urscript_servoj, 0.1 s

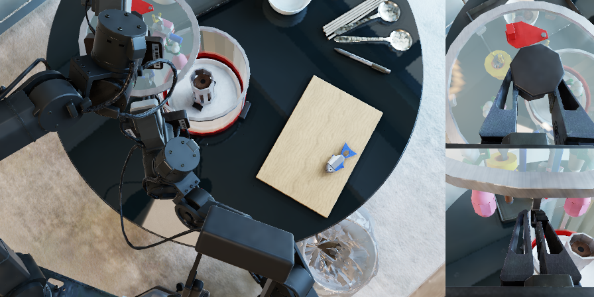R joints 69 142 -117 -44 -36 -28, 409 220 245, 85 49 -19, 50 -86 1, 5. L joints -31 84 -94 23 44 -18, 472 257 337, 75 23 -62, 29 -96 -1, 26. Camera 239 19 960, 15 6 -99, 34 -94 0
servoj([1.1972, 2.4712, -2.0500, -0.7681, -0.6337, -0.4921]) # right
rq_move(241) # right
servoj([-0.5480, 1.4707, -1.6485, 0.4077, 0.7671, -0.3115]) # left
rq_move(190) # left

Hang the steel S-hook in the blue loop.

servoj([1.1876, 2.4877, -2.0656, -0.7665, -0.6190, -0.4896]) # right
rq_move(255) # right
rq_move(255) # left
